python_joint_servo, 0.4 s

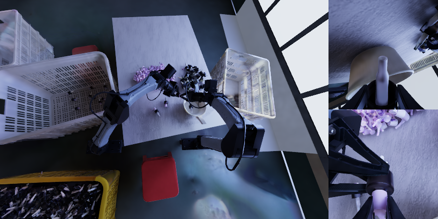R joints -3 85 49 -29 -47 1, 315 -203 120, 33 72 -62, 27 -70 -67, 15. L joints -46 139 124 -46 34 -108, 337 -168 104, -11 -68 -73, 82 -47 32, 29. Camera 31 -11 745, 29 -10 -95, -3 -100 9
right.servo_j([-0.055, 1.480, 0.847, -0.501, -0.824, 0.010])
right.gripper.move(0.015)
left.servo_j([-0.796, 2.430, 2.171, -0.798, 0.585, -1.885])
left.gripper.move(0.029)

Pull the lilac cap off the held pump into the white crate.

right.servo_j([-0.071, 1.447, 0.842, -0.542, -0.819, 0.005])
right.gripper.move(0.000)
left.servo_j([-0.780, 2.426, 2.143, -0.783, 0.572, -1.877])
left.gripper.move(0.000)
